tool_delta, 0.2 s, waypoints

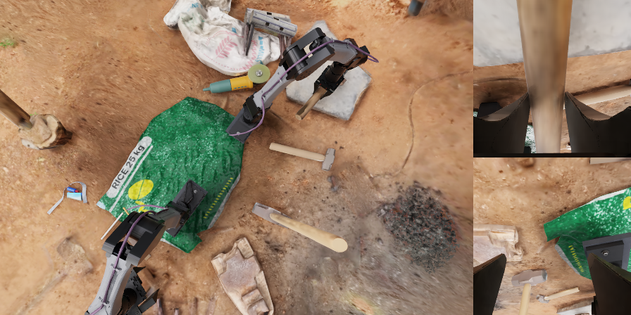R -309 927 -277, 2 100 2, -59 0 81, 87. L 364 1025 466, -4 99 -9, 76 -3 -65, 36. Camera 1160, 0 98 17, 100 0 0

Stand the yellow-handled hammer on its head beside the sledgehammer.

R500500500500500500501 L490527485498494485464
